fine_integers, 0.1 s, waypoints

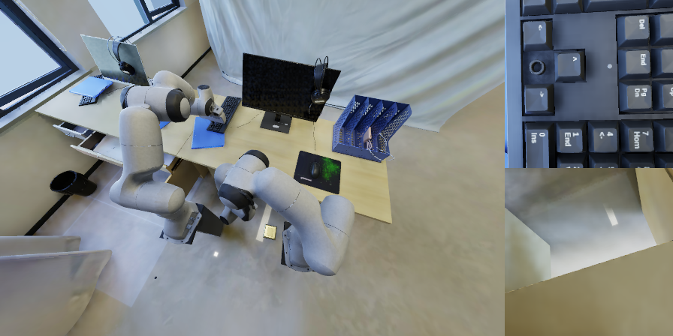R 225 1 -152, 78 -36 -51, 50 85 16, 0. L 662 357 58, 0 2 -100, -13 -99 -2, 0. Camera -90 -80 867, 46 9 -88, 19 -98 0
22510,56,-15174,6393,20126,-1457,0,66172,35686,5757,-31183,2039,95,0

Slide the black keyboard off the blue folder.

27063,-404,-15328,6086,19699,-1804,0,66916,35114,4956,-31467,1524,36,0
